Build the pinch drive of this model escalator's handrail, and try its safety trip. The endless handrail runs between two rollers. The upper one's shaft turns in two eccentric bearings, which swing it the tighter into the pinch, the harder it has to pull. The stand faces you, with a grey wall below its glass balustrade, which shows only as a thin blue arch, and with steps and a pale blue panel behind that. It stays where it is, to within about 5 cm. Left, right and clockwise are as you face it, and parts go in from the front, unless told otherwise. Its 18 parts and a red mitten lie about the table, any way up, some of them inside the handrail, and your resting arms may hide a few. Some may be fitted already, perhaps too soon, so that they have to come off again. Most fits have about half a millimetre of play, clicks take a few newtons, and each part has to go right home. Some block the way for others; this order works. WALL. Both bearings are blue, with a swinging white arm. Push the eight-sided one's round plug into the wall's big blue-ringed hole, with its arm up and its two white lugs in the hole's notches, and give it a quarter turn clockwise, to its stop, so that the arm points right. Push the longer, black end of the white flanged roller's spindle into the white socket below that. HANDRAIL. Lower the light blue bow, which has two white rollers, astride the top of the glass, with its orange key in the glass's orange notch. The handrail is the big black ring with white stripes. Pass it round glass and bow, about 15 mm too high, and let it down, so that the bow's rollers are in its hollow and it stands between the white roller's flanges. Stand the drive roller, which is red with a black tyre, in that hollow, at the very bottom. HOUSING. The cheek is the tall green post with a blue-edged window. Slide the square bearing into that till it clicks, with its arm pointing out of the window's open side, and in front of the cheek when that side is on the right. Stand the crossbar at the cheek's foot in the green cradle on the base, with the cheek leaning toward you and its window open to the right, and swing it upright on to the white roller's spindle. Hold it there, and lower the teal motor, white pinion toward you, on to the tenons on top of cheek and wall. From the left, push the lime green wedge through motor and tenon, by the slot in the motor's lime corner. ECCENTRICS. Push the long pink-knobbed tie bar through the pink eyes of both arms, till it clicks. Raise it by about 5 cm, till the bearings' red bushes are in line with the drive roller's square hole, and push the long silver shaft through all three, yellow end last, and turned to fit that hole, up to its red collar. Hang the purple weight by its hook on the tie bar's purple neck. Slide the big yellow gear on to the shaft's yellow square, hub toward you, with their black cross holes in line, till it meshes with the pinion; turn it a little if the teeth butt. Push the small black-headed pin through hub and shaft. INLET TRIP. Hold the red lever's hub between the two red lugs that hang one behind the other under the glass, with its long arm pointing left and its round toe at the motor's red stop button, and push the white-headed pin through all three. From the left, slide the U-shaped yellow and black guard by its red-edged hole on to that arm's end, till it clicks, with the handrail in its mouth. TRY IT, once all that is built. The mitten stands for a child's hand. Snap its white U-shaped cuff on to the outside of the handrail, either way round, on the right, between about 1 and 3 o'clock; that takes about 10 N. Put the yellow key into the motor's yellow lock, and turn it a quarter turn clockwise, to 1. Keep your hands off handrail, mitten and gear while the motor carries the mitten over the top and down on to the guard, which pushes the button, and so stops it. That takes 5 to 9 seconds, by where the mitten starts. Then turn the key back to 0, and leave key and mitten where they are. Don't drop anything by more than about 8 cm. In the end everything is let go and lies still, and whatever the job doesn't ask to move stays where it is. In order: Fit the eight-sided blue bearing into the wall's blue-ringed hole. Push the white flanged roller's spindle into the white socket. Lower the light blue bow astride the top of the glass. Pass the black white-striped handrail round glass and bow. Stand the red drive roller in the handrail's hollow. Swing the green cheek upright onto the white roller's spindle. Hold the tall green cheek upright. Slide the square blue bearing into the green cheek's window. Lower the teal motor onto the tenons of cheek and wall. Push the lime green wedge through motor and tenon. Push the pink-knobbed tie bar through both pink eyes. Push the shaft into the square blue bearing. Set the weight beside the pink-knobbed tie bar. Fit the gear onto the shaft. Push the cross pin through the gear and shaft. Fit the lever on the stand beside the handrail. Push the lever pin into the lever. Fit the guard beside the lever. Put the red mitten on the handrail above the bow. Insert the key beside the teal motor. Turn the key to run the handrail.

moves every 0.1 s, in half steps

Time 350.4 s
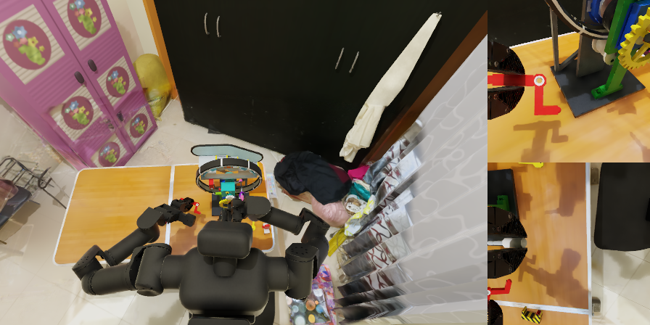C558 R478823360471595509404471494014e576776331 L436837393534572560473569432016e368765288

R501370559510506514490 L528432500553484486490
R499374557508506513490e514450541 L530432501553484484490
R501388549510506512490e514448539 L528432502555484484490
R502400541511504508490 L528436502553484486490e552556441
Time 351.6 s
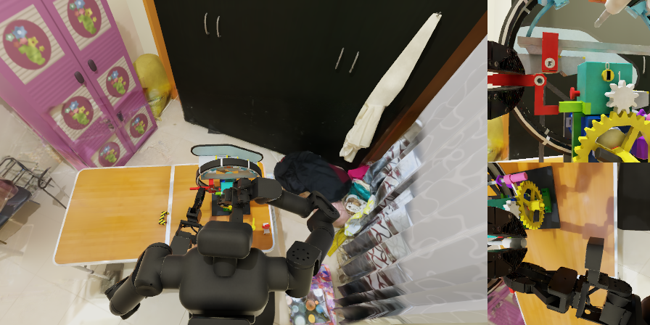C558 R478791372462591518408462496014e581761341 L454807399521499598500600501016e392787271

Re513476506 L518500503
L510500502
hold
hold
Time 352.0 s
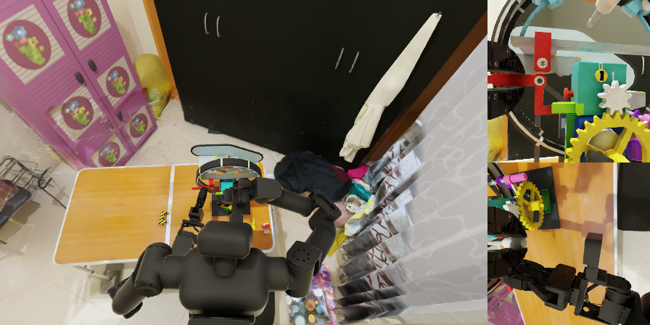C558 R479791372462591518408462496014e582759342 L456807399521499598500600501016e394789271

hold
hold
hold
hold
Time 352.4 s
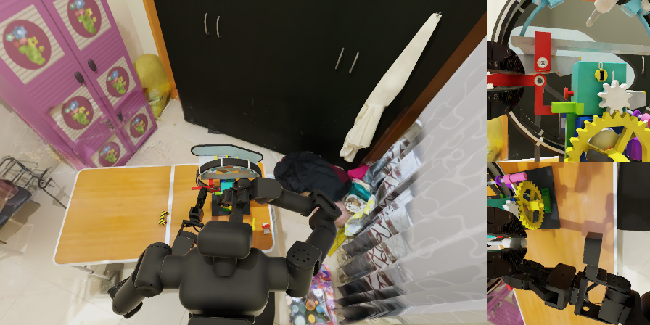C558 R478791372462591518408462496014e582758342 L456807399521499598500600501016e393788272

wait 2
L500498498500504500490
L500496498500508500490
L500488500
L502486498
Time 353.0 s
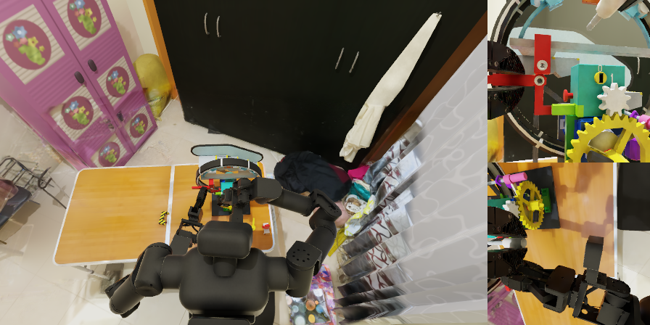C558 R478791372462591518408462496014e582758342 L456806399524500597500600500016e391787272

L502486498
L502484498
L502486498
L500486500
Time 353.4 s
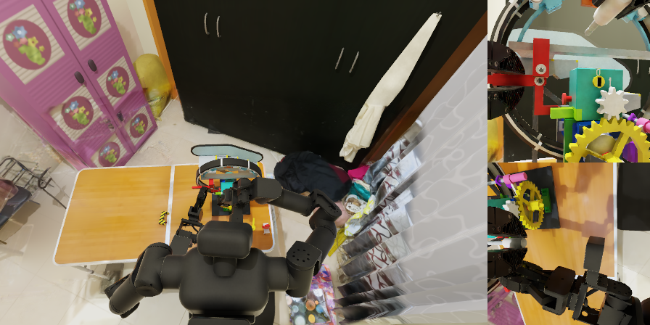C558 R478791372462591518408462496014e582758342 L457805399524500597500600500016e391787272

L500492500
hold
L500496500
L500494500
L500492500
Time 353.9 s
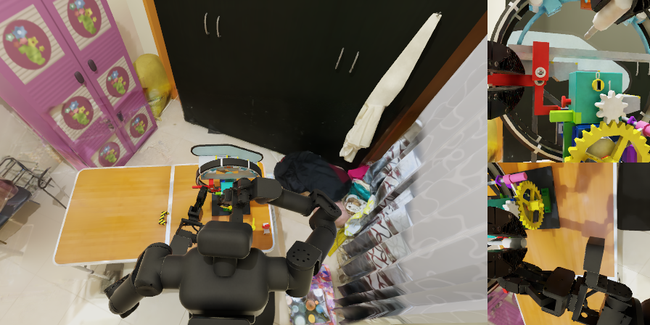C558 R478791372462591518408462496014e582758342 L457804399525500597500600501016e391787272

L500490500
L500490500
L500490500
L502490500
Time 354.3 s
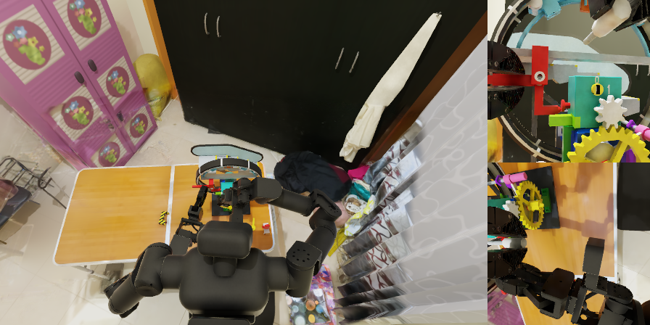C558 R478791372462591518408462496014e582758342 L457802399525500597500600500016e391787272

L502488500
L502492500
L502494500
L502496500
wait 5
R492506501 L500496500
